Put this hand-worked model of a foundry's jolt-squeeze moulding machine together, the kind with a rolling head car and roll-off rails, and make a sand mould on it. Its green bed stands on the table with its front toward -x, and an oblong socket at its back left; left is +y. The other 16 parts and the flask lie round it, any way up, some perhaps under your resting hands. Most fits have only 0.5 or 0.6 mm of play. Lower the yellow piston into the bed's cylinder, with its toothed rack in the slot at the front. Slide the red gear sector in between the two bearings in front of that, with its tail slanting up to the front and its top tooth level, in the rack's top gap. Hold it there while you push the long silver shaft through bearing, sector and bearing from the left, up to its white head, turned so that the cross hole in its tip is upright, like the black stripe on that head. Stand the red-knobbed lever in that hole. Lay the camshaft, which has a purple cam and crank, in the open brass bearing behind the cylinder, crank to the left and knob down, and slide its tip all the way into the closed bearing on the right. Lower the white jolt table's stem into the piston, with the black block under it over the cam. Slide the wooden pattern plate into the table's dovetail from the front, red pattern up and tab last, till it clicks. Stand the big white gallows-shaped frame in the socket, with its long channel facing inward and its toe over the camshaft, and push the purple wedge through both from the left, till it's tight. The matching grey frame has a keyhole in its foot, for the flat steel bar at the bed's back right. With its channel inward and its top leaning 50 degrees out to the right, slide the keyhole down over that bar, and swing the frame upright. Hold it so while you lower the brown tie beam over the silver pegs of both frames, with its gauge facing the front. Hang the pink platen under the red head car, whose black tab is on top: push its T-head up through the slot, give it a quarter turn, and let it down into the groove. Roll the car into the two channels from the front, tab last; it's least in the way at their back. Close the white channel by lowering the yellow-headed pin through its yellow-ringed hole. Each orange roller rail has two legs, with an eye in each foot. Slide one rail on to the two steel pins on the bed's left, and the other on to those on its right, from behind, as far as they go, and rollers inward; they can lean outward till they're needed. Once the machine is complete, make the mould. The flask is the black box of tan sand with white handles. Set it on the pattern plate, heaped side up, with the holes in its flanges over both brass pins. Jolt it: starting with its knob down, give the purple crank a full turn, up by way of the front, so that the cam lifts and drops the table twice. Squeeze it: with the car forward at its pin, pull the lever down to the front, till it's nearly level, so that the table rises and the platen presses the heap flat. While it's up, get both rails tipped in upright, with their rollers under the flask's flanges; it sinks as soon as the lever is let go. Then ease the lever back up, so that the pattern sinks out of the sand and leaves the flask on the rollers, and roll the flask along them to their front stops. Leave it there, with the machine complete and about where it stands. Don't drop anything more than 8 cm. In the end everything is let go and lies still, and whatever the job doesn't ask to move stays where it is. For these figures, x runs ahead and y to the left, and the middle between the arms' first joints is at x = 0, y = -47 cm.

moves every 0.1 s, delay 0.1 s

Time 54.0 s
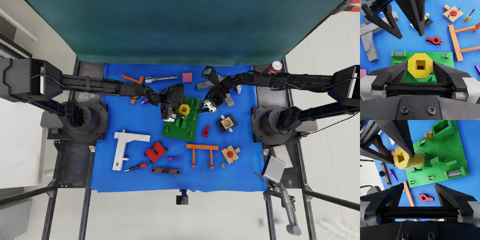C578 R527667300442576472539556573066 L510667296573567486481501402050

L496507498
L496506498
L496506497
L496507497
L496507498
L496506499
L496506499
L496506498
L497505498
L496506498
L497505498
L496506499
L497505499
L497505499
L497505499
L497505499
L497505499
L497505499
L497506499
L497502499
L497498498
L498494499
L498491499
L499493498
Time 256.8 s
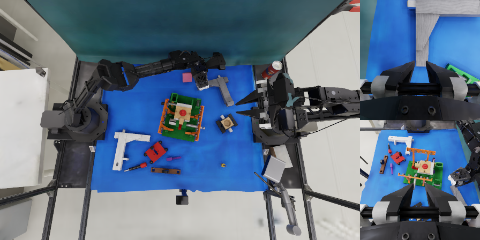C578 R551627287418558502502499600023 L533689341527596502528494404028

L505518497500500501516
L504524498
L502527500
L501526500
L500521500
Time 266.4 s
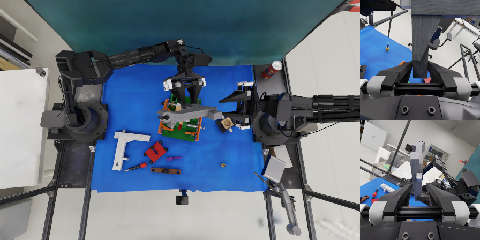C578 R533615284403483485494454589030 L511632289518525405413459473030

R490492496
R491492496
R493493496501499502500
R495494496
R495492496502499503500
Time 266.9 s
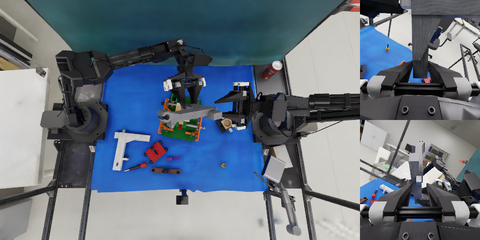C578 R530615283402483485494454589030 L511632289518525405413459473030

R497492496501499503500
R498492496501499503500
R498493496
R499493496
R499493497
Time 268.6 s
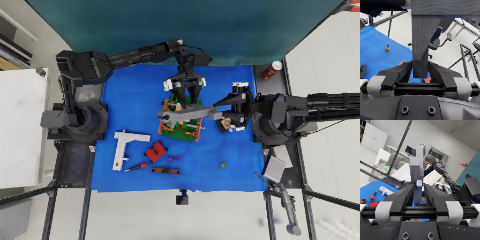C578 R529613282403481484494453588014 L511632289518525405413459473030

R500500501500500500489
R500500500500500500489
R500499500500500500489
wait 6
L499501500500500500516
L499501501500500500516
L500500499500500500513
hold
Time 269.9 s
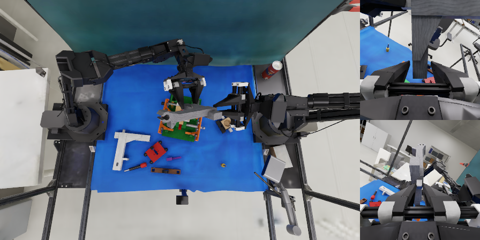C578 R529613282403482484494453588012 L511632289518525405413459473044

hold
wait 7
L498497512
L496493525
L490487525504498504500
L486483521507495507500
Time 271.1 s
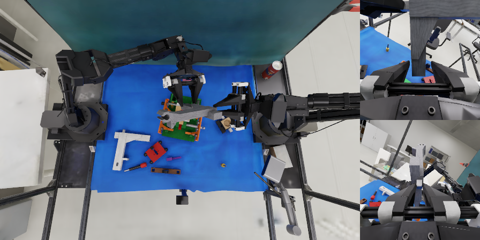C578 R529613282403482484494453588012 L509630294518526405414458472045

L478478499513493510500
L472471480516492511500
L468476470517490511500
L466483467517490511500
L464488471517488510500
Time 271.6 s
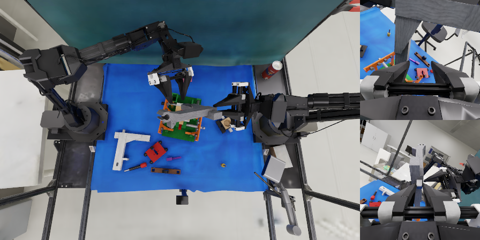C578 R529613282403482484494453588012 L498620288524550417427453450045

L462492476516487509500
L461497480516485507500
L460501483516485506500
L461505488516483504500
L462511493516481503500
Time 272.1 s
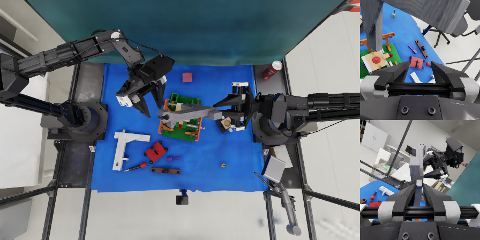C578 R529613282403482484494453588012 L479617279536570439446462425045

R499503514497505498490 L464515500515479501500
R497508527495510495490 L466518504515479499500
R498516547491518490490 L469521510515478496500
R499523561487523487490 L473523514515477493500
R505526569484527485490 L477522519514477488500
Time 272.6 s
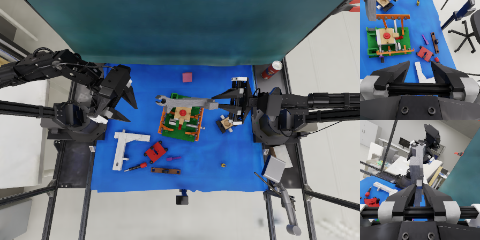C578 R528616292401489498503460592012 L464621280554578467471481406045

R510530571481528485490 L481520521513477484500
R519534568479528485490 L487517520510482484500
R524536565477527485490 L492514515508487484500
R532541558473527485490 L496512511506491488500
R537543553470527486490 L499510508505495492500
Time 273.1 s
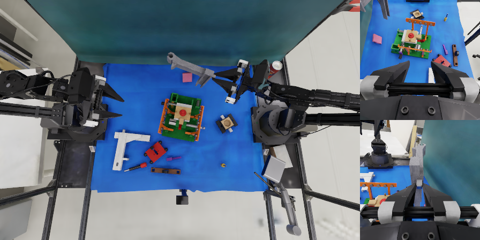C578 R536633324411522541540490591012 L454625287580561498499498400045

R542545542466526487490 L503508505504498497500
R545545533462525489490 L505507503
R544542517459523492490 L506507502
R540537506458521496490 L506507502
R533530491455517501490 L506508502
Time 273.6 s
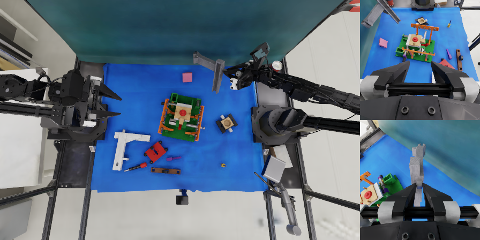C578 R553651336434558547570527566012 L453626287582557500501500400045

R529523482453515504490 L506508502
R520510472453510510490 L505507501
R514500466454508514490 L504504501
R513492462458502514490 L502502500
R514492459461498514490
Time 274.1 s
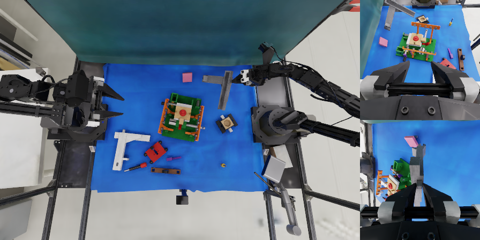C578 R564658325430571507572569511012 L454627288581558501501501400045

R516496456465494511490
R517501453468490509490
R505509467479492506490
R494514484489495504490
R490513493496497502490
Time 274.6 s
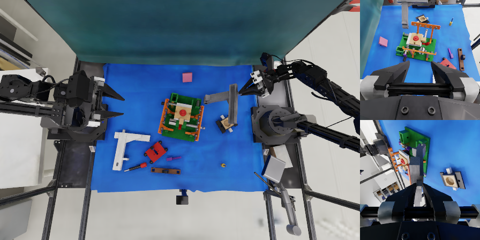C578 R568657313423560478563577487012 L454628288581558501501501400045

R491511493498497501490
R495507493498498501490
R499505493498498501490
R501504493
R501504492498497501490
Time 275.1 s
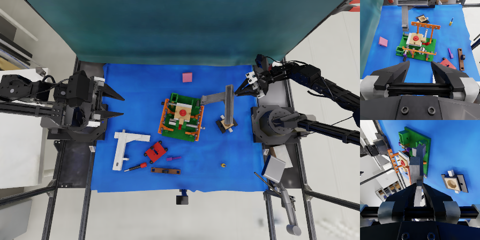C578 R565659313423559478563577487012 L454628288581559501501501400045

R501503493498498501490
R501503492
R501503494
R500501496
hold
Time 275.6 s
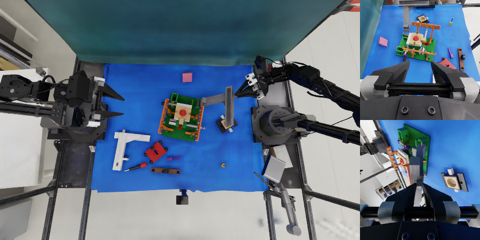C578 R566660311423558476562577487012 L454628288581559501501501400045

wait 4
R499501501
R499502500
R498502501
R498502500
R497502501
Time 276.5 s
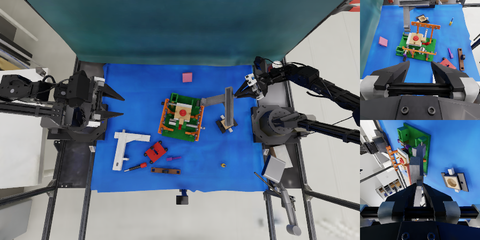C578 R565661311423558475562577487012 L454628288581559501501501400045

R497503500
R498503501
R498502501
R499502501
hold
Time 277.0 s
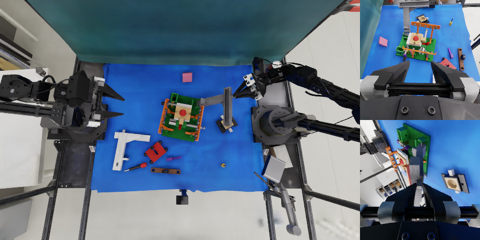C578 R564661311423558475562577486012 L454628288581559501501501400045

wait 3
R500500500501500500490
R499500500
R499500502
R499500502
R499500503
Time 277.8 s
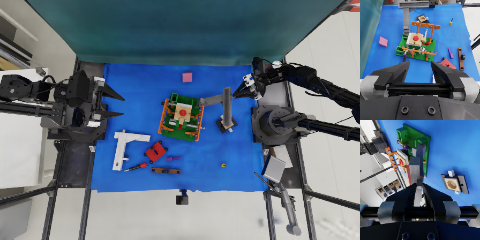C578 R564662312423558475562577487012 L454628288581559501501501400045

R499500503
R499500503
R499500503
R498500502
R497500501502501500490
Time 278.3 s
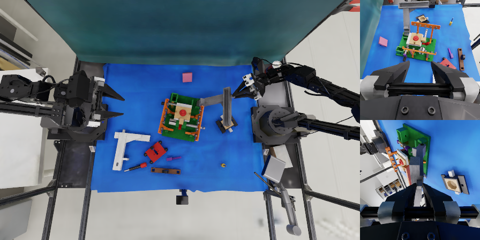C578 R563662312422558475562577487012 L454628288581559501501501400045

R497500497503502500490
R496502494504504499490
R496503490503504499490
R496503489503504499490
R496505488502503498490
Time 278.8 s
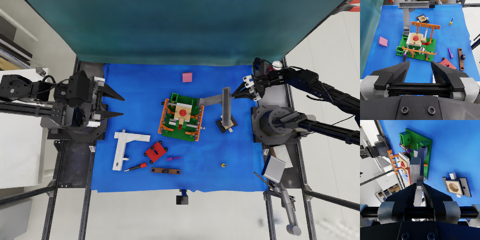C578 R562661311421559483561578488012 L454628288581559501501501400045

R496505488501503498490
R497507486501502498490
R498509485501501498490
R499509488
R500509490499499497490
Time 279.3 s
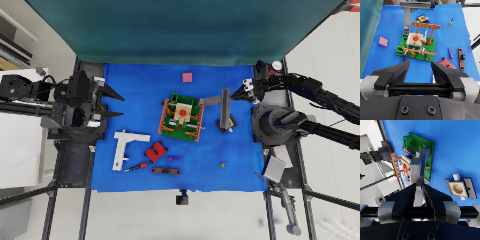C578 R561660309420559490560579488012 L454628288581559501501501400045

R500500500500500500490
R500500500500500500490
R502501504
R502500506
R502500506
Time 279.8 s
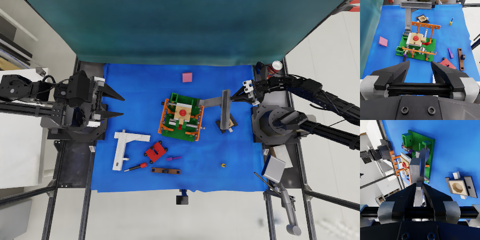C578 R561661308420559489560579488012 L454628288581559501501501400045

R501500504
R500500504
R501500504
R501500505
R501499504
R502499504
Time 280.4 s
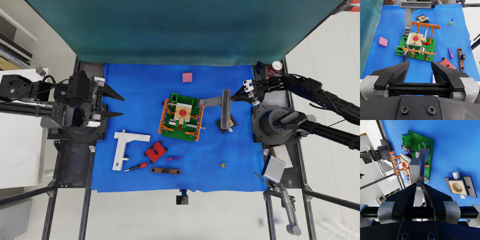C578 R561661308420559489560579488012 L454628288581559501501501400045

R501498504
R501499504
R500498504
R500499504
R500499504
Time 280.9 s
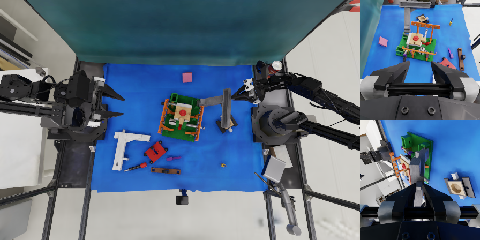C578 R562661309420559489560579487012 L454628288581559501501501400045

R500499504
R500499504
R499498504
R499498504
R499497503
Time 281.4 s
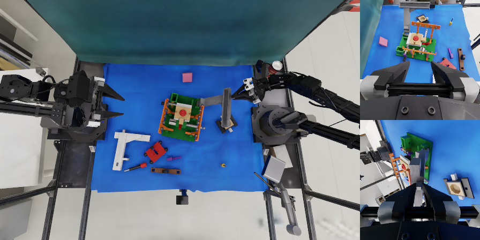C578 R562661310420559489560579487012 L454628288581559501501501400045

R499497503
R499497503
R499497502
R499497502
R499498502
R499498502
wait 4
R500500501
R499499501
R499499501
hold
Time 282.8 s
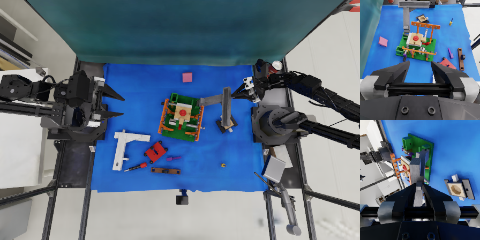C578 R562661311420559490560579488012 L454628288581559501501501400045

R498500500
hold
R498501499
R499501498
R499501498
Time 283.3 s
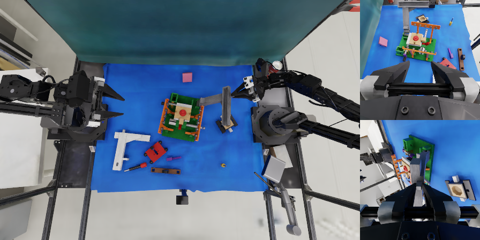C578 R561660312420559491559579487012 L454628288581559501501501400045

R499501498
R500501498
R500501498
R500501498
R499500498
R500501498
R500501498
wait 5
R501500499
hold
R501499501
R501500501
R501499502
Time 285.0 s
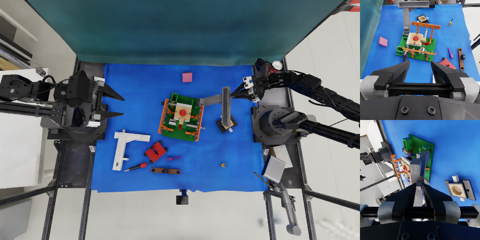C578 R561660311420559489560579488012 L454628288581559501501501400045

R501499503
R500499503
R500499504
R500500504
R500499503
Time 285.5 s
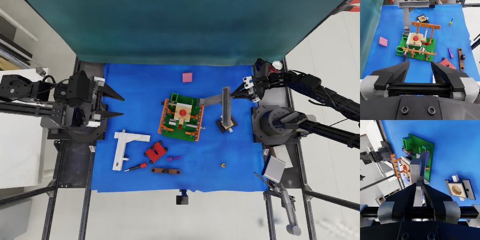C578 R561660311420559489560579488012 L454628288581559501501501400045

R501499503
R500499503
R500499503
hold
hold
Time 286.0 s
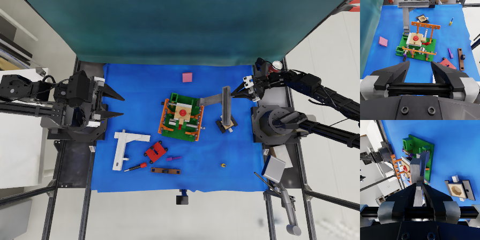C578 R561660312420559490560579487012 L454628288581559501501501400045

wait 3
R499500501
R499500502
R498501501
R498501502
R498501502
R498501502
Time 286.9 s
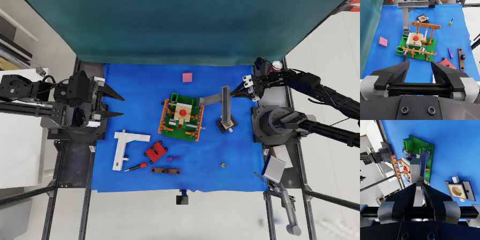C578 R561660313420559489560579487012 L454628288581559501501501400045

R498501501
R498501501
R498501500
R498500501
R498500500
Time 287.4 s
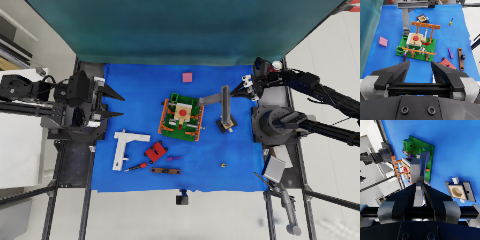C578 R561661313420559490560579487012 L454628288581559501501501400045

R498500500
hold
hold
R499501499
R499501498
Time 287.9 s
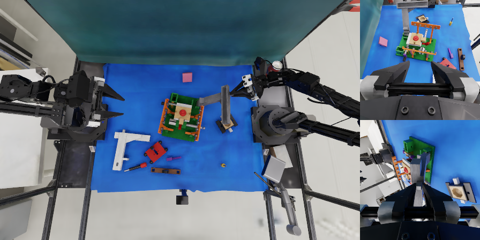C578 R560660313420559490560579487012 L454628288581559501501501400045

R499501498
R499501498
R500501498
R499501498
R500502498
R499501498
R500502497
R500501496500501500490
R500502495
R500503494500501500490
R500504493500501500490
R501504492500502500490
R501504492500502500490
